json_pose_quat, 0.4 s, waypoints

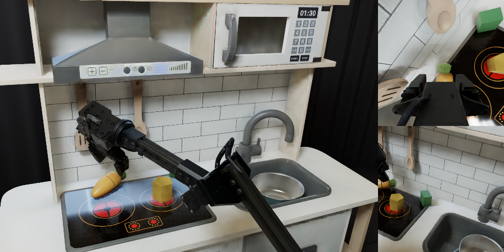R 459 187 132, 42 -28 -86, -81 -55 -22, 50. Camera -185 331 480, 83 -42 -38, -44 -90 4
{"arm": {"position": [0.459, 0.187, 0.132], "rotation": [0.020, 0.841, -0.474, 0.262], "gripper": 0.050}}

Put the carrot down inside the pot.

{"arm": {"position": [0.457, 0.195, 0.091], "rotation": [0.023, 0.843, -0.469, 0.263], "gripper": 0.051}}
